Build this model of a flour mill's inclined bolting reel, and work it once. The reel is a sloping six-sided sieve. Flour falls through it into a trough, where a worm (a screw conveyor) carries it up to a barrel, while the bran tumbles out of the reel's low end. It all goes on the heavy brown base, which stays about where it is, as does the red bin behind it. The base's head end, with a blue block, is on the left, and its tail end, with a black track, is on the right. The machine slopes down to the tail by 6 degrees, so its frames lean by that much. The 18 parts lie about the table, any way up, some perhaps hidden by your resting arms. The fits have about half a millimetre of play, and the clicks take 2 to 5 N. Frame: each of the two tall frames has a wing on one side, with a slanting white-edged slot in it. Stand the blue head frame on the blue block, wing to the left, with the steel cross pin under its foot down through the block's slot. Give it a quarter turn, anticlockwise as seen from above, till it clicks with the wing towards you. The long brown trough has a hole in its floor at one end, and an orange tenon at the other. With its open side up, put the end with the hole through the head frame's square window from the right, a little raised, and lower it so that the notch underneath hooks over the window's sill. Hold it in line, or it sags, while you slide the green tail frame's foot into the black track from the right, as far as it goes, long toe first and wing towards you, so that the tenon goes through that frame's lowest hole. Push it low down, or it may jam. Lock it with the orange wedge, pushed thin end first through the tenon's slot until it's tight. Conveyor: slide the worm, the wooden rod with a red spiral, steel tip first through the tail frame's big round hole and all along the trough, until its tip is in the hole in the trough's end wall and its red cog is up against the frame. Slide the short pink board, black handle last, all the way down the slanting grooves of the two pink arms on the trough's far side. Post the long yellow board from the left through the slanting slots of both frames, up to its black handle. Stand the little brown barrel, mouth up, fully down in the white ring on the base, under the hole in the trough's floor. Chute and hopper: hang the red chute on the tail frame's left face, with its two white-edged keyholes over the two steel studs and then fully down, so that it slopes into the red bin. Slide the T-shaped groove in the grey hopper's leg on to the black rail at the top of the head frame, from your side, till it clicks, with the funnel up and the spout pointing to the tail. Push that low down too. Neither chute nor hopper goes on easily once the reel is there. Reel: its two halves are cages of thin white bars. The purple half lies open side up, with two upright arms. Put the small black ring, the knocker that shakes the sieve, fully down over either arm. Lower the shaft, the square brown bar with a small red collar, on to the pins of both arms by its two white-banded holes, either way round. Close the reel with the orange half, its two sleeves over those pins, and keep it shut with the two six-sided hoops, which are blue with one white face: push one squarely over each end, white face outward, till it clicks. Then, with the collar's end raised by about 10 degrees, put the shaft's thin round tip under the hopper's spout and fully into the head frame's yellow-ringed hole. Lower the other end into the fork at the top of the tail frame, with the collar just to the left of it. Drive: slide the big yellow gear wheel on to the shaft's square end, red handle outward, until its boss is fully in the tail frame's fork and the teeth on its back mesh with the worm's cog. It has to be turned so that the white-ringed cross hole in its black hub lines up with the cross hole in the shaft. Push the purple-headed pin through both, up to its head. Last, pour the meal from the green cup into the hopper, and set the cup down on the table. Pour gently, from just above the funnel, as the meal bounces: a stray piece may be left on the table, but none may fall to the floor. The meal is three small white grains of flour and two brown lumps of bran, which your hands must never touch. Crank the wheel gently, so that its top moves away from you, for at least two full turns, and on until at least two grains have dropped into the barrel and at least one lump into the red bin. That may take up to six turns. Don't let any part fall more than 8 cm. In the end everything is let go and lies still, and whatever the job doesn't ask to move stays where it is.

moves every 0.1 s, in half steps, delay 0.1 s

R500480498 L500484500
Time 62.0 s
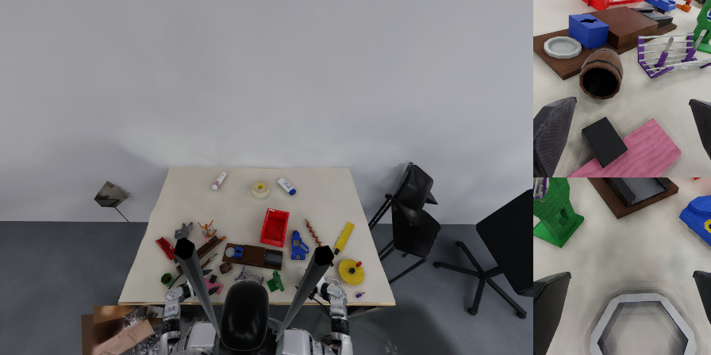C549 R538755324431554548559504581083e560724257 L445753323582529549555483418083e421731257

R500458498 L498470500
R500440498 L496456502
R500434498502502502500 L496450504
R497464512500516504500 L498450504
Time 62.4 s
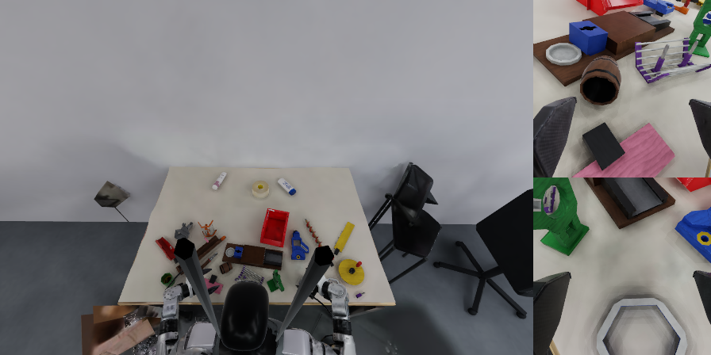C549 R538747324431554548559504581083e561722256 L445748323582530549555484418083e420729256

R493492526498532504500 L498450504
R494512534496542504500 L498464504
R496516534496544502500 L498480502
R498516536496544502500 L498492500
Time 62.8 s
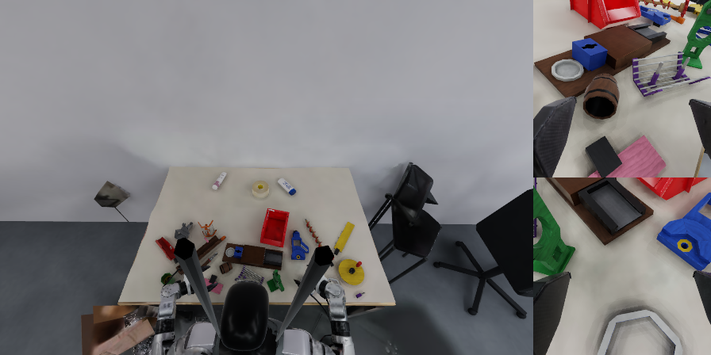C549 R538747329442553562575506566083e560724256 L445743324582530549555483418083e418727256

R498514536496542502500 L498494500
R500510538496542502500 L498494502
R502508538498542500500 L498494502
R504512536496542498500 L498496502
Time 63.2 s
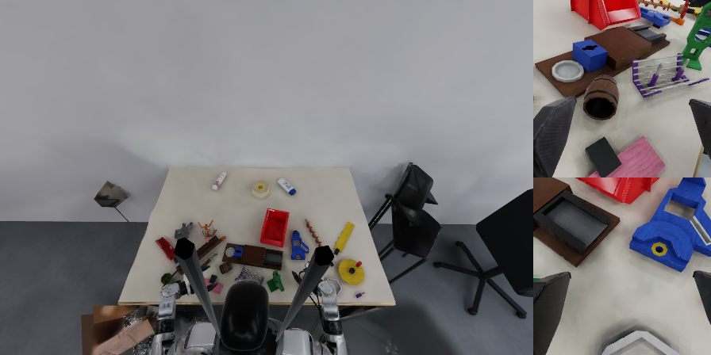C549 R538748336459552575590508543083e555730260 L445742324582529549555483418083e418727256

R504516534492542496500
R501526528488540497500
R499530520486534495500
R497530512488524495500
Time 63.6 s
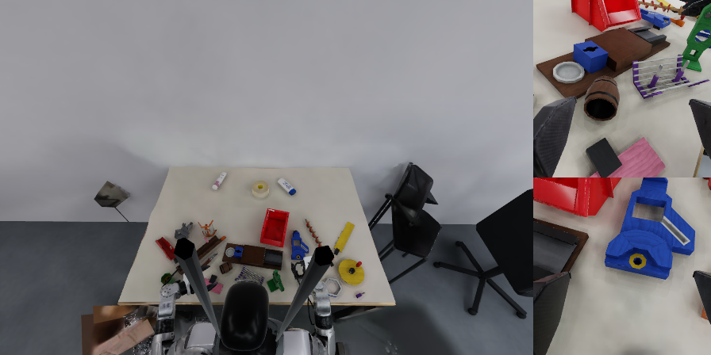C549 R538752342479556580598509519083e549735265 L445742324582529549555483418083e418727256

R499524510490518497500
R499520510494514498500
R499518510494512500500
R499516510494510500500
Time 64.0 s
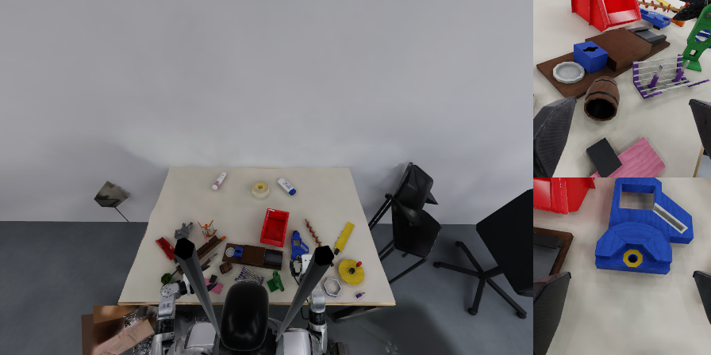C549 R539755344488560579599509508083e545737268 L445742324582529549555483418083e418727256

R497516510494510502500
R497516510496510502500
R496510508498508500500
R498504506
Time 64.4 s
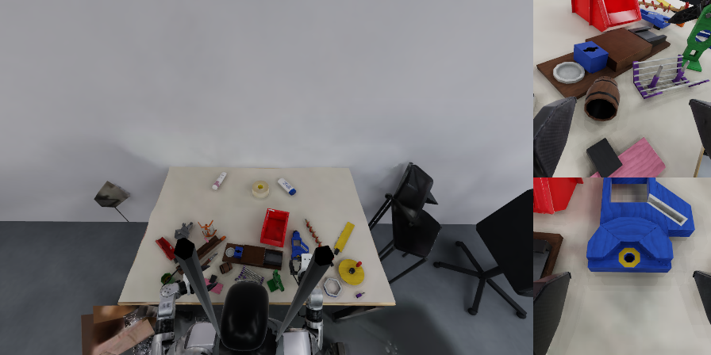C549 R539758345492562578599511501083e542738270 L444742324582529549555483418083e418727256

R496498506
R494498504
R492496504
R492496504
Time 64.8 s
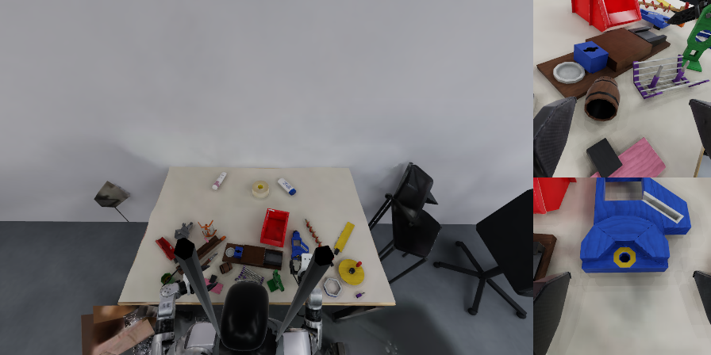C549 R540758345494562578599510500083e542739270 L444742324582529549555483418083e418727256

R492498502
R494498500
R496498500
hold
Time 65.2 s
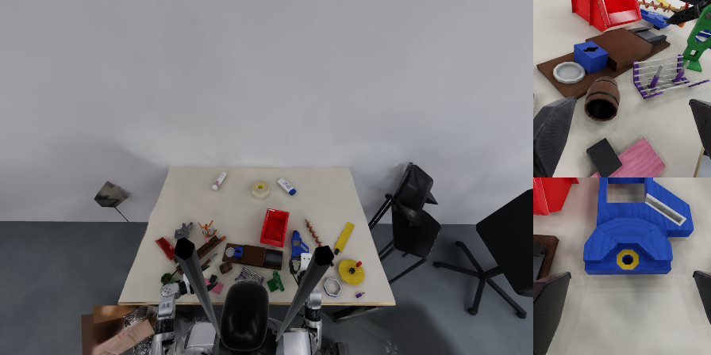C549 R539758345493562578600510501083e541739271 L444742324582529549555483418083e418727256

hold
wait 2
R497510512
R495522524
R496528530
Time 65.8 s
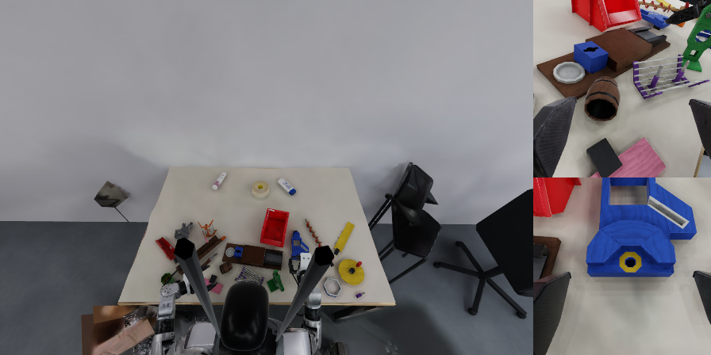C549 R538759347493562579600510501083e541738272 L444742324582529549555483418083e418727256

R497528526
R499522522
R499518518
R501512512
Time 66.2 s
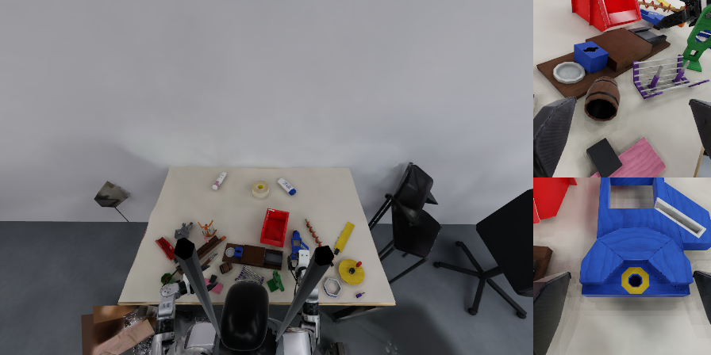C549 R538763351493562578600510501083e541738274 L444742324582529549555483418083e418727256

R500506506
R502502502500500500460
R500500502500500500460
R500500502500500500460
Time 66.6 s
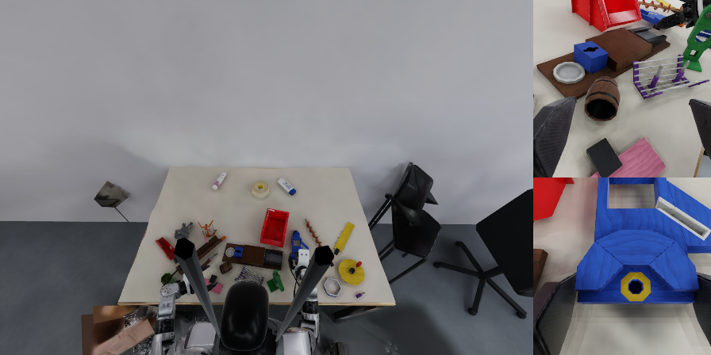C549 R538763352493562578600510501066e540738274 L444742324582529549555483418083e418727256

R500500502500500500460
R502500500500500500460
R502500500500500500460
R502490500
